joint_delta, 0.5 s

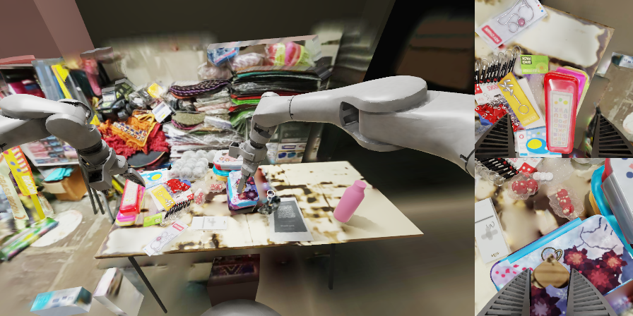R joints 43 -10 -113 -59 68 -53 36, 603 3 117, 7 20 -98, 93 -37 0, 55. L joints 5 75 40 -89 32 -61 -74, 524 460 179, 24 9 -97, -34 94 0, 119. Base. Camera 54 26 684, 80 0 -60, 0 -100 1

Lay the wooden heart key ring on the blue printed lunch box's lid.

R500499500499500500499529
